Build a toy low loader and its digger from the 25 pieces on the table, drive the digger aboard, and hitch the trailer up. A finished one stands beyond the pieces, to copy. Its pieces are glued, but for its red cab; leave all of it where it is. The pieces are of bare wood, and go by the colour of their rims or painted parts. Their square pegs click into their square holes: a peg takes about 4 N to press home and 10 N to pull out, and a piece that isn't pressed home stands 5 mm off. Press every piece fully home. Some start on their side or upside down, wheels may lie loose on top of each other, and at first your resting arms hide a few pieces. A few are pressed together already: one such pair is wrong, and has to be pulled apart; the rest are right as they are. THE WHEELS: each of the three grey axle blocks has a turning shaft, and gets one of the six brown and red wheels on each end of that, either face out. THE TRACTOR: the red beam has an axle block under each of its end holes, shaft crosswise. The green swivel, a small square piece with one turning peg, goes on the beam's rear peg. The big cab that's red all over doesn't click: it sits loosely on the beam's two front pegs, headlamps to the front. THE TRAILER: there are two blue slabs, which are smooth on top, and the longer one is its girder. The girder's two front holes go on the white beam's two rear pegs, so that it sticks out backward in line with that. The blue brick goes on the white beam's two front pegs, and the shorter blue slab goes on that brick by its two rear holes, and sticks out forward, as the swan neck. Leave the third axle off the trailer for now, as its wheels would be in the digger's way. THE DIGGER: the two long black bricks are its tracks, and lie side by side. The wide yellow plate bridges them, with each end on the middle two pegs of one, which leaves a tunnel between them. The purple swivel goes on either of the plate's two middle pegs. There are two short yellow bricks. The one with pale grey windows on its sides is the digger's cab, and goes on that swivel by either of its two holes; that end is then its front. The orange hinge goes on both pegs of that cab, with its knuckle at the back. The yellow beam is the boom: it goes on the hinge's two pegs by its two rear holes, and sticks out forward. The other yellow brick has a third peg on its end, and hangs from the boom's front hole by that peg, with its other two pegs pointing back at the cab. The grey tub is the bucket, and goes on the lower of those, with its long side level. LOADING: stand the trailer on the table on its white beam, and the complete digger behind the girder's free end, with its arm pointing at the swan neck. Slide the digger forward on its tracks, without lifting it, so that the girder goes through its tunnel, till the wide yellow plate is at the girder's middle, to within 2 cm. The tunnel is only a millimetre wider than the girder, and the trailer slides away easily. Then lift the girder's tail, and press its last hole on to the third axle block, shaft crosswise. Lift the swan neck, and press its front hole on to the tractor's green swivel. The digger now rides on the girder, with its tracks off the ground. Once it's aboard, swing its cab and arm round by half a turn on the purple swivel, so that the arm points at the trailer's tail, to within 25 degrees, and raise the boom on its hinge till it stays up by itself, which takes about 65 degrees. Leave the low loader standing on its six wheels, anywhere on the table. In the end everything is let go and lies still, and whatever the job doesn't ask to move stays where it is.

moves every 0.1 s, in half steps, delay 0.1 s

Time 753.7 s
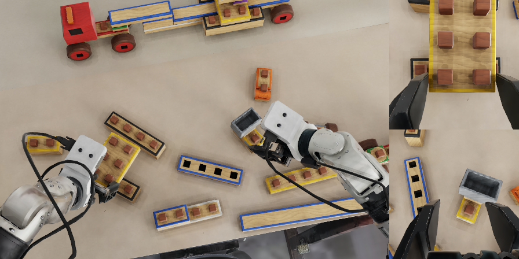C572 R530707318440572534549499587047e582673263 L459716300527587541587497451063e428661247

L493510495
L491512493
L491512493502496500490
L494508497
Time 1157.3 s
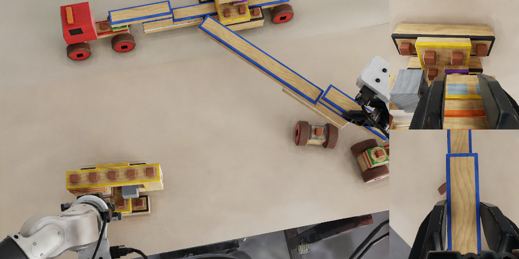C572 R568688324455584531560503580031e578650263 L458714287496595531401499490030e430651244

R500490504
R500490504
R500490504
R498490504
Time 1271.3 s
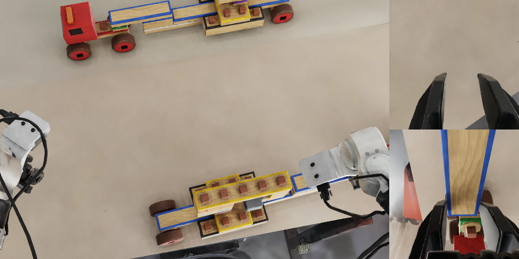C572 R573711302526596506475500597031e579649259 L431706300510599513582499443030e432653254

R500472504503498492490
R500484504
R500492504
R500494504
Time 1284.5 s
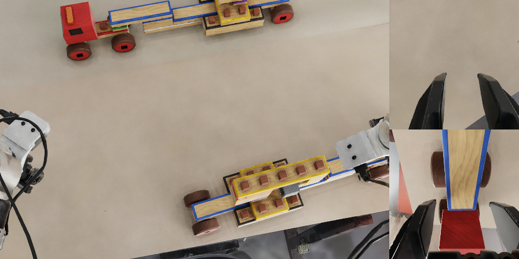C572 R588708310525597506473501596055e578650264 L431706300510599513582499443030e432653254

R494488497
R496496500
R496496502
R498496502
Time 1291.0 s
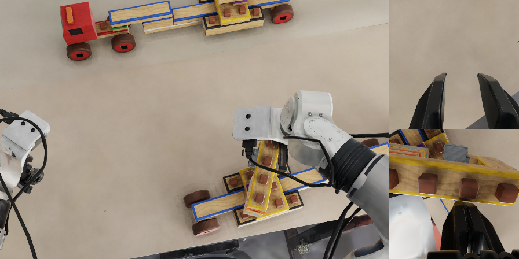C572 R537692308503600499510501599000e561637271 L431706300510599513582499443030e432653254

R458498513
R457498507
R455496503
R456496497
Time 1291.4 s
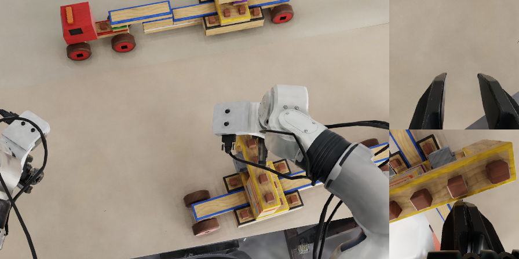C572 R529692310503600499509501600000e555637274 L431706300510599513582499443030e432653254

R458498493
R461498488
R464498484
R470498480
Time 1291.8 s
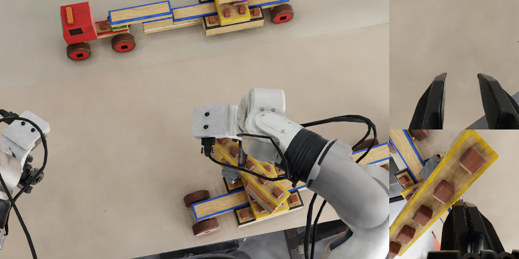C572 R522692308502600499510500600000e551636276 L431706300510599513582499443030e432653254

R472496479
R476496479
R478496479
R482496480
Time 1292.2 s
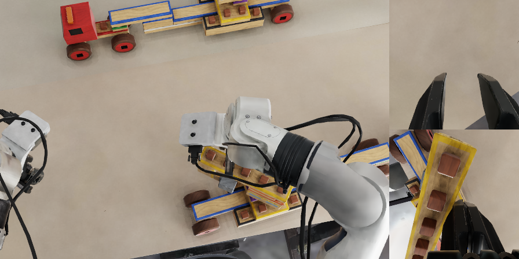C572 R518693305502600499511501599000e548636276 L431706300510599513582499443030e432653254

R486496480
R491496487
R493496489
R493496487
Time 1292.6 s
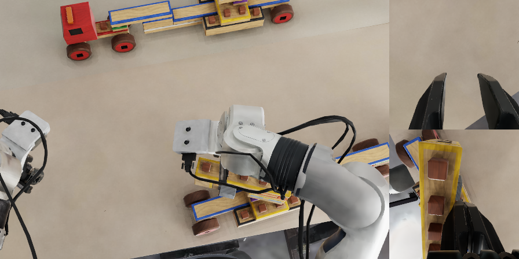C572 R516693302502600499511501599000e548635276 L431706300510599513582499443030e432653254

R492496485
R492496485
R494496485
R494496485
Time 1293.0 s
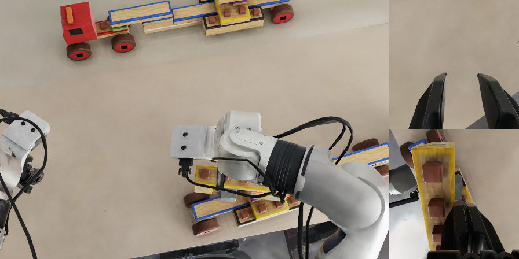C572 R515692300502600499511501599000e547635276 L431706300510599513582499443030e432653254

R495496489
R498496496
hold
hold
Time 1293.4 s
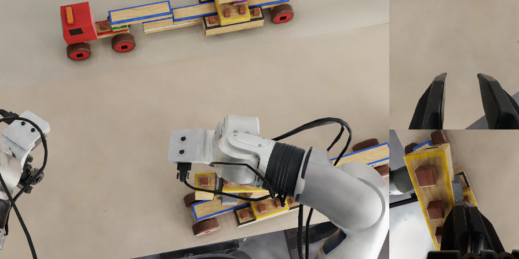C572 R515692299502600499511501599000e547635275 L431706300510599513582499443030e432653254

hold
hold
hold
hold
hold
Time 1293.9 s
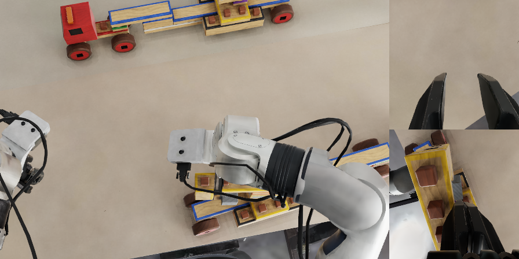C572 R514692299502600499511500599000e547634275 L431706300510599513582499443030e432653254

hold
R501488508
R500474516
R500448520
R500432516
R501452510
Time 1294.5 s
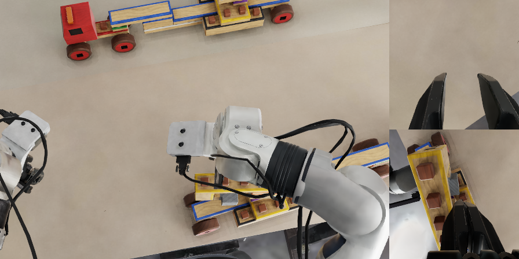C572 R514684300501600499511501599000e546632273 L431706300510599513582499443030e432653254

R503480508
R504500504
R502500504
hold
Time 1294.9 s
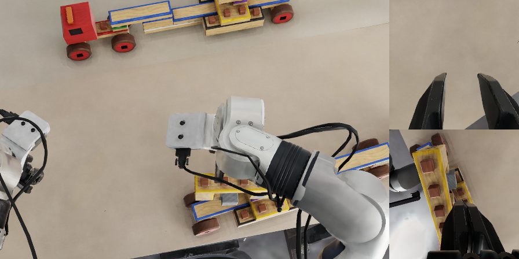C572 R514681301501600499511501599000e546630272 L431706300510599513582499443030e432653254

hold
hold
R502500504
hold
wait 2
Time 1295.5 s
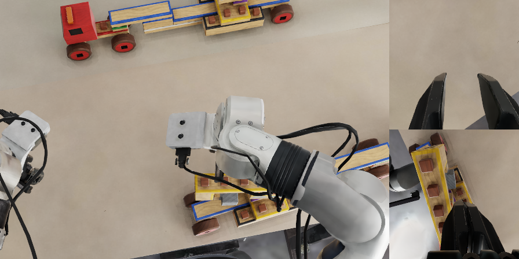C572 R514681301501600499511501599000e545630271 L431706300510599513582499443030e432653254

R484482484500492500540
R471466471500486500540
R464458466500484500540
R476474479500490502525
R483502486500494502512
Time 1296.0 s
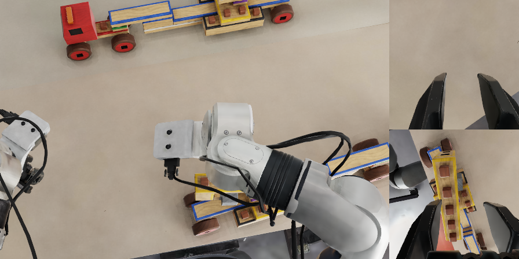C572 R509676296502600500503500600051e543628269 L431706300510599513582499443030e432653254

R487522486500496502500
R488530483498496500500
R490528485
R491524487496496500500
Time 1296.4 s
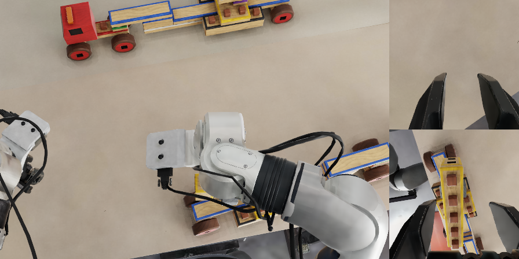C572 R507679295501600500500500600055e542628270 L431706300510599513582499443030e432653254

R493520489
R495518489498496500500
R493518489
R493518487
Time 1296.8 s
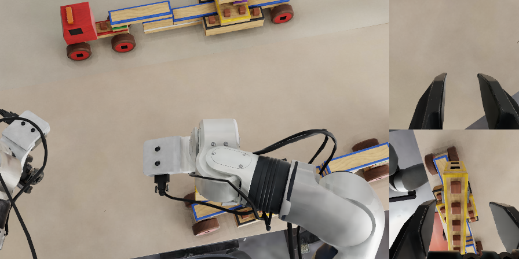C572 R506682293501600500498500600055e542629271 L431706300510599513582499443030e432653254

R495514489496498500500
R499508492
R500506496
R500506496
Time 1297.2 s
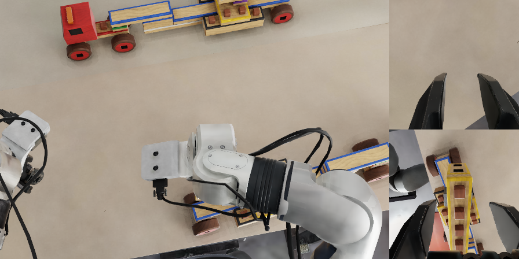C572 R506683293502600499498501600055e541630272 L431706300510599513582499443030e432653254

R500504496
R500504496
R500504496
R500504496
R500504496
R500504496
R500504496
R500504496
R500502496
R500502496
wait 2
R498524498
R498544498502500502500
R498538496
R498532496
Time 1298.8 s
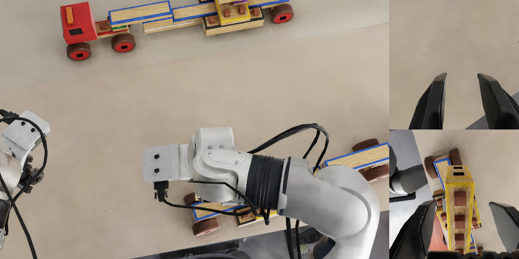C572 R506689292501600499498501600055e542632274 L431706300510599513582499443030e432653254

R498530500
R500532498
R498522496
R498518496
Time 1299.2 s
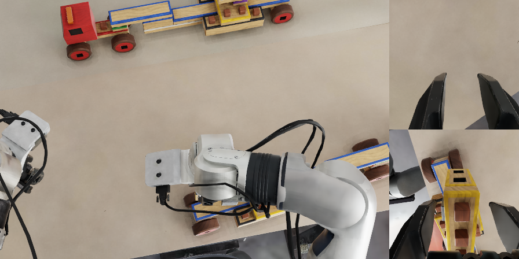C572 R506694293501600500498500600055e542635276 L431706300510599513582499443030e432653254

R496518496
R498518498
R496516498
R496514498
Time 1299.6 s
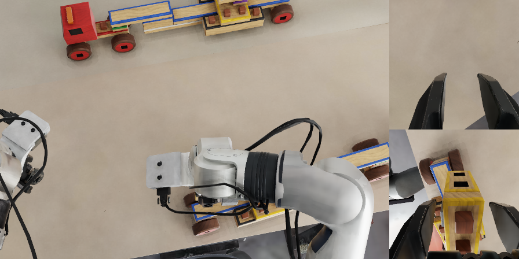C572 R506697293501600500498500600055e542637277 L431706300510599513582499443030e432653254

R498514496
R498512496
R498508496500498500460
R498504496500498500460
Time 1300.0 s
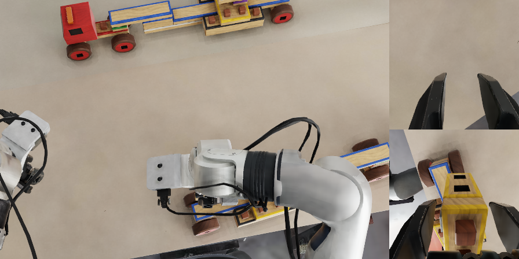C572 R506699293501600500498500600042e542637278 L431706300510599513582499443030e432653254

R498502496498498500460
R498502496500498500469
R498500498500498500469
R498500498498498500469
